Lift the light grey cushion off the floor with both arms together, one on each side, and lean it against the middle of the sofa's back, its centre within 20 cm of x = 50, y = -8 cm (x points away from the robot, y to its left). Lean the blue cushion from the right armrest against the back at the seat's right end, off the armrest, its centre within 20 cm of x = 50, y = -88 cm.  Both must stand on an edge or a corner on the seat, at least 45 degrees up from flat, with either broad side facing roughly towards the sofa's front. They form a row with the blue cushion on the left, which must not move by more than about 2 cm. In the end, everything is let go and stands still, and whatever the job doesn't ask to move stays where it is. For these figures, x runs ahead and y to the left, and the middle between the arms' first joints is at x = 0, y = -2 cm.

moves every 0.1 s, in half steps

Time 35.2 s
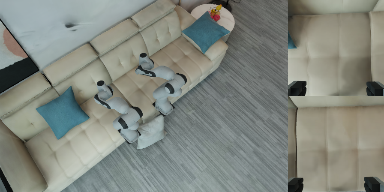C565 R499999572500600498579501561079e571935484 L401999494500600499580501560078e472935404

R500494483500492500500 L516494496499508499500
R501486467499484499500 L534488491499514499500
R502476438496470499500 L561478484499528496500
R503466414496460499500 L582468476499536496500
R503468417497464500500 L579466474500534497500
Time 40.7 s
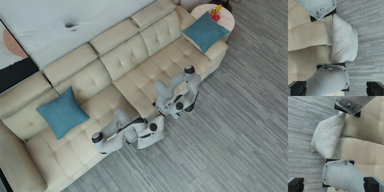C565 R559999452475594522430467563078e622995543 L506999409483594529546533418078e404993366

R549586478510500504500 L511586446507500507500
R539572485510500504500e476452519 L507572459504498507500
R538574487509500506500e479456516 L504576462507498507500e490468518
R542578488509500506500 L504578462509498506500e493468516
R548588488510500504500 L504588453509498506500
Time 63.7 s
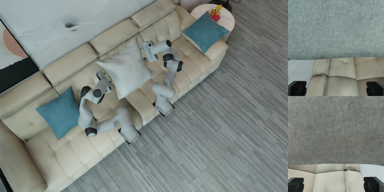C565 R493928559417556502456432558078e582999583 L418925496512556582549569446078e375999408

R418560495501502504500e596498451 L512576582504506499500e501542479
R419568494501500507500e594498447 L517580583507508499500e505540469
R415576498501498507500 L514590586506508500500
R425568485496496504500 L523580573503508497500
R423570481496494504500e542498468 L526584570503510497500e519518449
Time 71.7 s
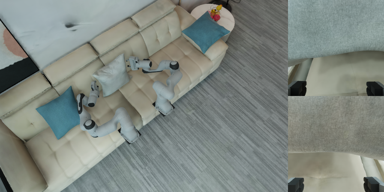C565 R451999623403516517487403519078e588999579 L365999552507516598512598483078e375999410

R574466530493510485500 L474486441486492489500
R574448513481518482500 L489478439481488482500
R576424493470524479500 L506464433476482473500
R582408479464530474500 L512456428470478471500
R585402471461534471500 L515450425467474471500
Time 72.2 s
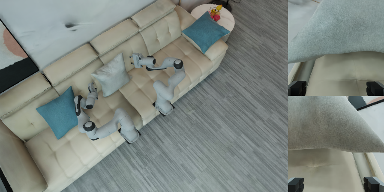C565 R461999625405520523487405529078e596999575 L362999543504521598521595479078e376999401

R584406465460534467500e567290406 L518448425464472471500e553352420
R586412464460536464500 L516450426463470469500e563340433
R584418462459536462500 L518456425463472472500
R583428464463534461500 L517460422462472474500
R565458477470528465500 L509478442469478481500
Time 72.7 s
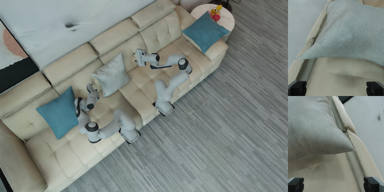C565 R474999618412536531485417554078e604976557 L365999529496535593542586469078e387985390

R565458479471530464500 L506476442467476479500
R547482492478526468500e330278382 L502490460476482485500
R535492504486522475500e359344413 L497498475483486489500
R524506510491518477500 L493506485489490492500
R517512514494512486500 L491508492494492492500
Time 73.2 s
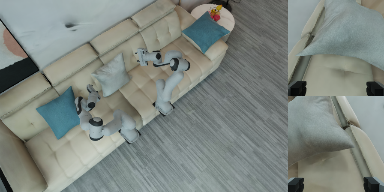C565 R479999614420550533480425563078e585945542 L367999524492546588547580463078e396966391

R516510515496510493500e474480486 L489506494497492492500
R517506520497510497500e496494493 L487506496500492492500
R517502520499510499500 L489506494500494494500
R516502518499508499500 L491508494
R509502514499506499500 L494506497
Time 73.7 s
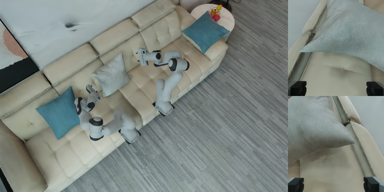C565 R481999615422552535481426565078e583942540 L366999523491547588552578464078e396965391

R501502507 L497504500
R496502504
R496500501
R494500500
R494500500
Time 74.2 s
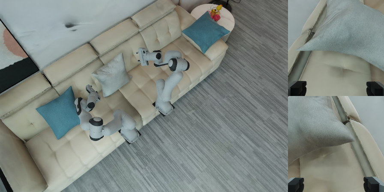C565 R482999616422552536481427566078e583942540 L366999523491547588552577464078e396965391

R494500500
R494500500
hold
hold
hold
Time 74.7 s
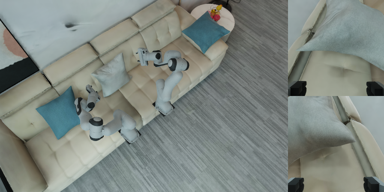C565 R481999615423552535481427566078e582942540 L366999523491547588551578464078e396965391

R501498504
R501498504
R503498503
hold
hold
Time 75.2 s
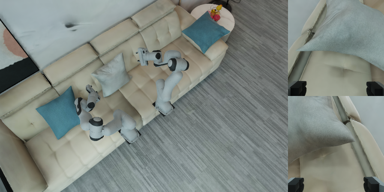C565 R481999616423552536481427565078e582942540 L366999523491547588551578464078e396966391

hold
hold
hold
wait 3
R506502506500502500500e507504501
R520514528499510496500e511508506
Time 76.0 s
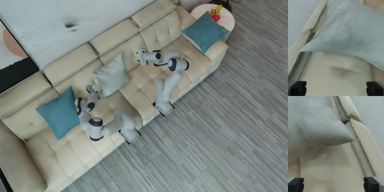C565 R482999616423553536481427566078e582942540 L366999523491546588551578464078e396966391

R549530562496524493500e518514510
R583552601493540487500e528522517
R623572634491554483500e537532525
R663592659490568479500e547542532
R704610674490580479500e557554539
